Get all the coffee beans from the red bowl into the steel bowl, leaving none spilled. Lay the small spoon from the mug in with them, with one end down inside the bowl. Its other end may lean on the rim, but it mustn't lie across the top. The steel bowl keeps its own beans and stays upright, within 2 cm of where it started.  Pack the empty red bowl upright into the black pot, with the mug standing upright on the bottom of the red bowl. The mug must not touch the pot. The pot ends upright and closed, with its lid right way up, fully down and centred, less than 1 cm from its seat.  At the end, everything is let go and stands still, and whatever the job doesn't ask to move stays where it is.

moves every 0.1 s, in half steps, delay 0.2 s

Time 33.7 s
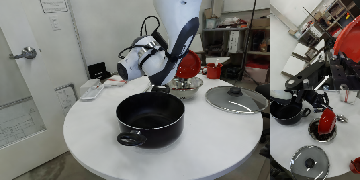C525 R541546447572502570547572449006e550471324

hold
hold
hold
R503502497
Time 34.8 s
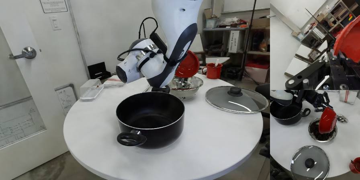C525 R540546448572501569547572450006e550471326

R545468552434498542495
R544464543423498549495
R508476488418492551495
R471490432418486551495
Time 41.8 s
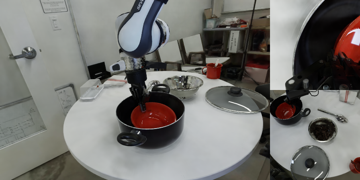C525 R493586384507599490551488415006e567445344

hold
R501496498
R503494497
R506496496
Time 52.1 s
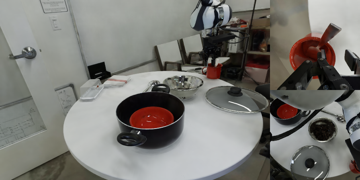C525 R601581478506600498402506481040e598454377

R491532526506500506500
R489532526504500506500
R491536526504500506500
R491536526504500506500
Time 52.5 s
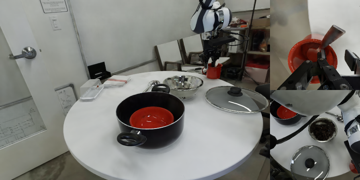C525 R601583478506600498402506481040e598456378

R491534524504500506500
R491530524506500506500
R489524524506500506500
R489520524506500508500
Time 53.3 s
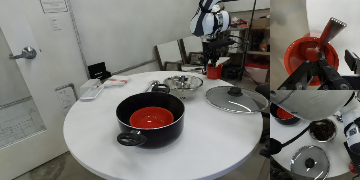C525 R601587480505600499402505481040e599459379

R497508508
R499502504
hold
R498496499
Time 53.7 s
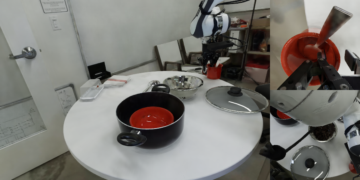C525 R600589482503600501402503482040e600461380

R499496497
R501498496
R501498496
R501498496
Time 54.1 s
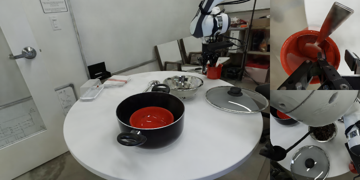C525 R600589482503600501402503481040e600461380

R501498496
R501498496
R501498496
R501498496
R501498496
R501498496
R501498496
R501498496
R501498496
R501498496
R501498496498500499460
R501498496498500499460
R501498496498500499463
R501498496498500499472
R501496498500500500481
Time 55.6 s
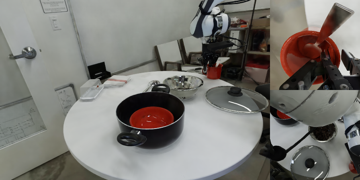C525 R600589482503600501402503481019e600461380

R501496498500500500490
R501498498500500500495
R501498498500500500495
hold
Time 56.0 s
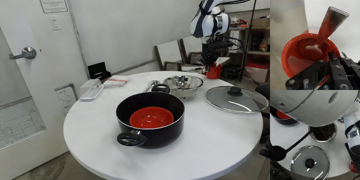C525 R600589482503600500402503481005e600460380

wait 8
R496480499
R493458495
R470426470
R448400443
R417396405
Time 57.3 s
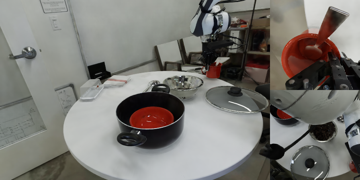C525 R599585481502600501402503481005e599456378

R396400376
R385412357
R387420353500504494496
R392430355502504494496
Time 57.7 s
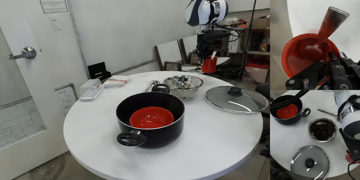C525 R583570468501600500402501479005e594443368

R395438361504504495496
R393446364506506496496
R394452369506506496496
R391454372506506496496
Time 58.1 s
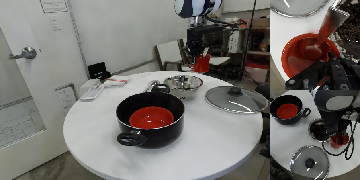C525 R563562446502600498402501478005e588429353

R389456376508506496496
R386456379508506496496
R385458382507506498496
R382464384507506498496
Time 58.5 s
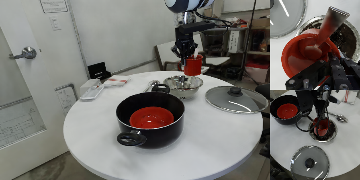C525 R543556423503600497402502478005e586422341

R380470385507506498496
R377480386507506498496
R373486385507506498496
R371492384507506498496
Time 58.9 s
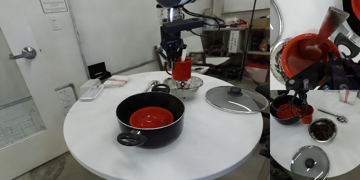C525 R524553402503600498402502478005e585418330

R369492385505506498496
R363494390505506498496
R359496395505506498496
R373536416508506496496
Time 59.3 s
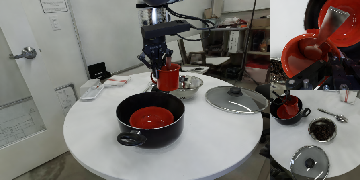C525 R506552380502600498402502478005e581419323

R389578437508506496496
R422598474508506494496
R446604504508506496496
R460576524506508500496
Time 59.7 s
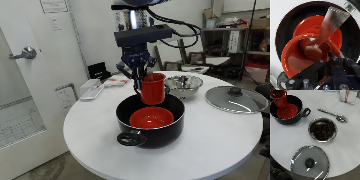C525 R492556363503600498403503478005e576422318

R465546528506508502496
R466520524503508503496
R465508520502508505496
R467506516501508504496
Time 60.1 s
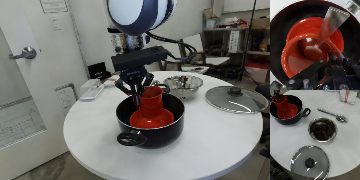C525 R491565364506600500403505478005e570428318

R470508513501508503496
R474510512501506503496
R484510509
R492510504
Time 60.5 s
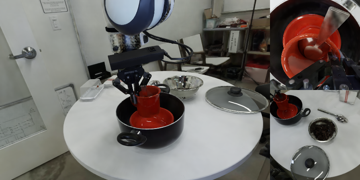C525 R488565366504600500402504480005e569429319

R497504501
hold
hold
R501496498
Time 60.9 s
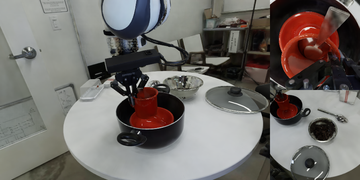C525 R487566366504600501402504481005e567431320

R503496499
R503496499
R503496499
R503496499
R503496499
R503496499
R503496499
R503496499
R503496499
R503496499
R503498497
R505500498
R505500498
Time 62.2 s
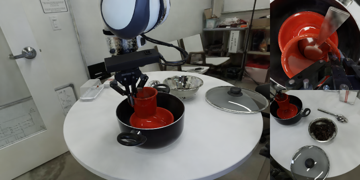C525 R486566367503600501402504481005e567431320

R505500498
R504500499
hold
hold
hold
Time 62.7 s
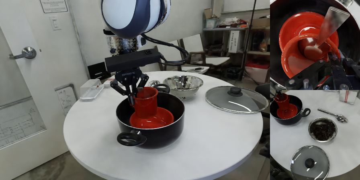C525 R487566366504600501402504481005e568430320

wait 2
R506516502
R511532506
R518552509
R519568511
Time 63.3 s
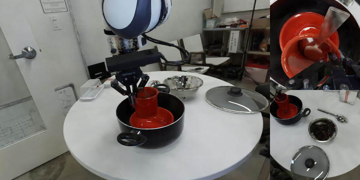C525 R488567366504600501402504481005e568431320

R513560511
R507562511
R499558508
R495550507
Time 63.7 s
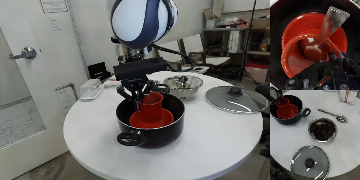C525 R491573367504600501402504482005e566432321

R493548508
R491544507
R488542509
R488536509
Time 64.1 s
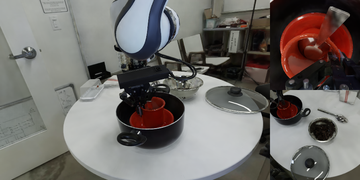C525 R492578367504600501402504482005e565435321

R487536508
R486536510
R484536509
R484538509
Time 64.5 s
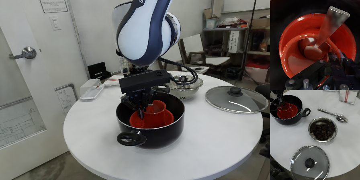C525 R493581367504600501402504482005e564436322

R484532509
R484528509
R483522511
R481520510
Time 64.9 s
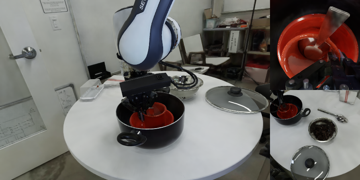C525 R493583367504600501402504482005e563437322

R484518509
R484518509
R487518508
R492514506
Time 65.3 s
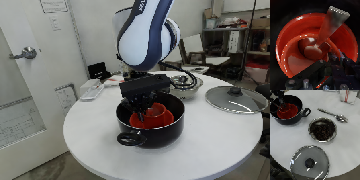C525 R492584367503600501402504481005e562439322

R495508502
hold
hold
R501494496
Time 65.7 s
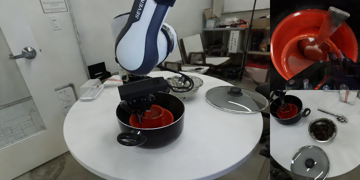C525 R491587368503600501402504481005e561441323

R503494497
R505496498
R505496498
R505496498
R505496498
R503496497
R503494499
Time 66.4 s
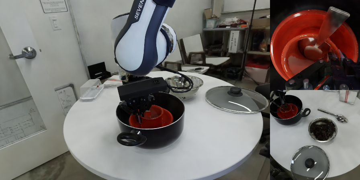C525 R490587368504600501402504481005e561441323

R503494499
R503494499
R503496499
R503496499
hold
R504500499
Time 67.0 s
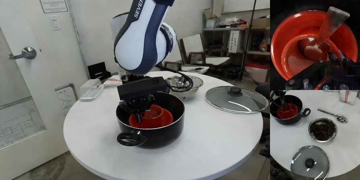C525 R490586368504600501402504481005e561441323

R504500499
R504500499
hold
hold
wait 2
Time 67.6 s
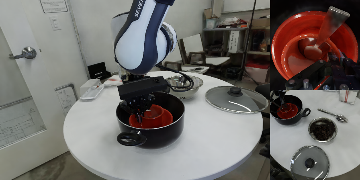C525 R491586368504600500402504481005e561440323

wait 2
R499502502500500500534
R499502502500500500534
R499502502500500500532
R499502502500500500523
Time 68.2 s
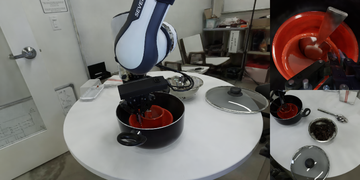C525 R491586368504600500402504481015e561440323

R499502502500500500514
R499502502500500500506
hold
hold
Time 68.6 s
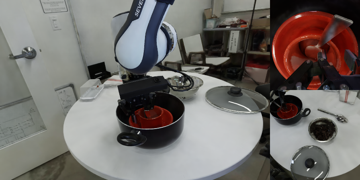C525 R491586368504600500402504481039e561440323

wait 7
R498484499
R498464499
R500418500
R503378499
R517348481492512499500
R533336461484524498500
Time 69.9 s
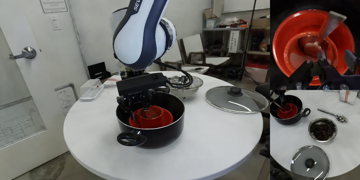C525 R489579369503600500402503481039e564436323

R552374438475540499500
R561416424466552501500
R557458429470550502500
R550484443475542499500
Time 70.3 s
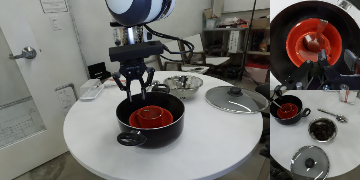C525 R492559363500599488400500495039e573425321

R533494461485528499500
R519496475492518499500
R510494483496512499500
R504494489498510499500
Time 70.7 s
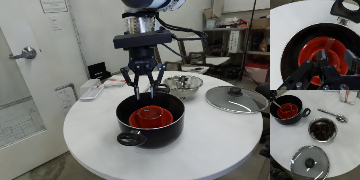C525 R497558357498598479400500509039e578421321

R503494491498508499500
R503494492498508499500
R504494495498506499500
R503494497
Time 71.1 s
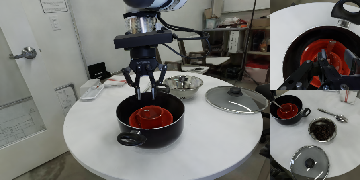C525 R498558356497597478401500512039e579420322

R503496499
hold
hold
hold
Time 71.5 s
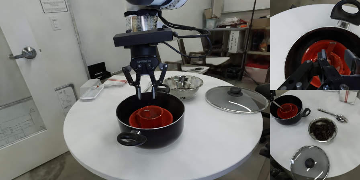C525 R498557356497597477401500514039e580420322

hold
R514504515
R529504532
R549506554
R561504566
R571502576
R554500557
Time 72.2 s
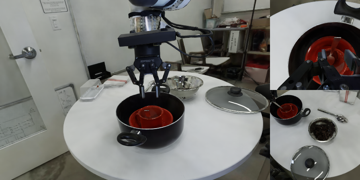C525 R503558361497597477401501516039e581419324

R555500556502494501500
R556500556504494501500
R564500565504494501500
R555500556504494501500
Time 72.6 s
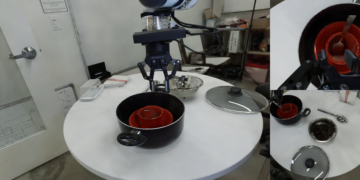C525 R511558370497597476401501517039e583418327

R557500561504494501500
R560502564504494501500
R566502570502492501500
R555502560503492499500
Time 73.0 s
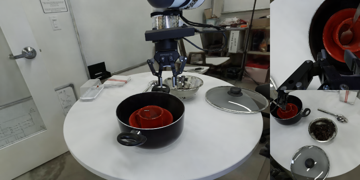C525 R520559378496597477402500517039e586418330

R556500563503492499500
R558502563503492499500
R567502568503492499500
R558502559503492499500
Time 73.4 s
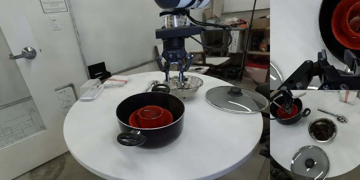C525 R527559387495597477402500518039e587418333

R561504560501492498500
R564504563501492496500
R570506572501492496500
R558506563501492496500
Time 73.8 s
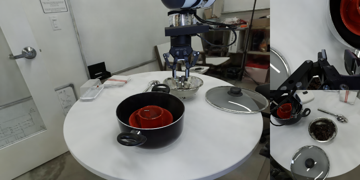C525 R536559395495597477402499518039e590417336

R557508567501492496500
R557510571501490496500
R563512580501490496500
R553512572502490494500
